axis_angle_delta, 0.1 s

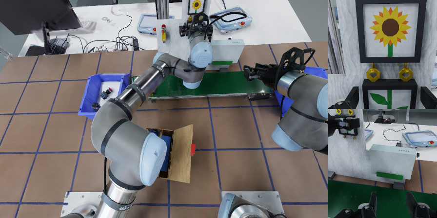R 578 -349 320, 81 15 -57, 18 -98 0, 45. L 860 -151 309, 95 -4 -30, -4 -100 0, 88. Camera 183 -26 814, 41 5 -91, -1 -100 -6

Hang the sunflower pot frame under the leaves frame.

right position: 0.0 0.0 0.0; gripper: 4.5
left position: -3.1 0.4 0.2; rotation: 0.05 1.00 0.00 1.0
